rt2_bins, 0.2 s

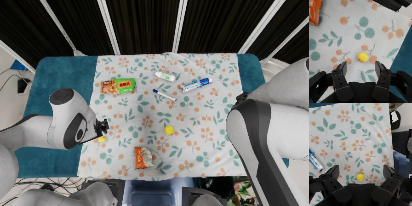R 332 -256 324, 1 2 -100, -100 5 -1, 85. L 277 279 112, -15 -4 -99, -48 88 3, 56. Camera 154 2 881, 37 4 -93, 10 -99 0

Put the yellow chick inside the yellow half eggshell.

0 128 128 128 128 128 128 0 126 129 122 128 129 119 87
